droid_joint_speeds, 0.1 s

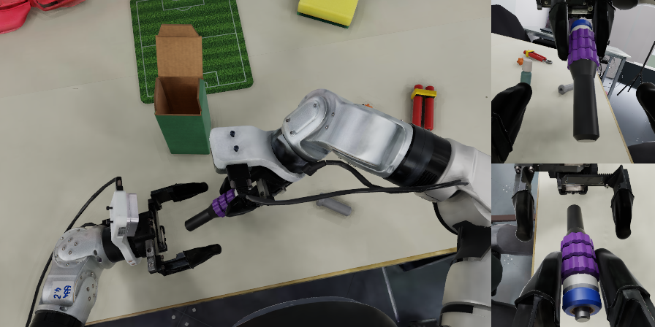R joints -87 -47 55 -1 56 57 56, 256 17 126, -19 68 -71, 97 2 -23, 26. L joints -29 50 -33 14 -65 -9 -71, 249 56 101, 6 -99 14, -97 -3 24, 81. Camera 103 28 672, 34 -7 -94, -20 -98 0

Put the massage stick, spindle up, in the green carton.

[0.00, 0.00, 0.00, 0.00, 0.00, 0.00, 0.00, 0.99, 0.11, 0.01, 0.13, 0.61, -0.06, -0.24, -0.66, 0.00]
